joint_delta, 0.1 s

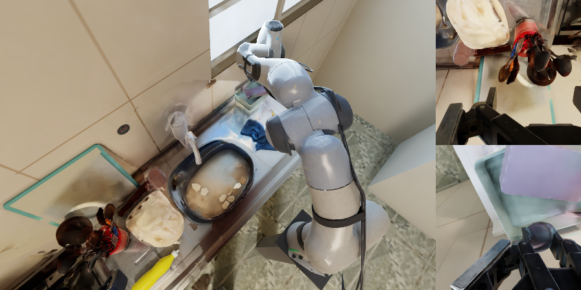R joints -12 50 -28 -73 28 128 -25, 675 -657 165, 17 -8 -98, 35 94 -2, 28. L joints 4 -63 7 -159 2 126 9, 351 294 442, 49 -1 -87, 2 100 0, 88. Camera 221 41 1007, 32 -31 -90, -69 -72 0

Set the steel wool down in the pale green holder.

R480440550366591635409479
